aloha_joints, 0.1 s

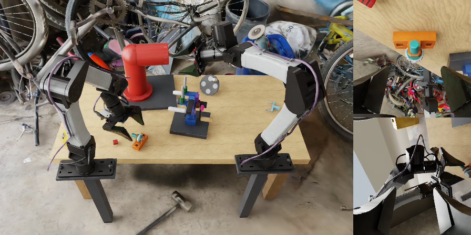R joints 33 78 63 -14 -26 79, 278 -21 728, 42 80 -43, -24 -36 -90, 62. L joints -22 92 42 -43 20 -82, 167 162 475, -17 -31 -94, 87 -49 0, 86. Camera -578 26 1402, 66 -3 -75, -4 -100 0
[-0.390, 1.613, 0.736, -0.745, 0.354, -1.437, 0.99, 0.584, 1.369, 1.106, -0.237, -0.446, 1.382, 0.71]

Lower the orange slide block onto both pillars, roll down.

[-0.390, 1.627, 0.740, -0.741, 0.345, -1.435, 1.00, 0.581, 1.378, 1.085, -0.195, -0.470, 1.405, 0.72]
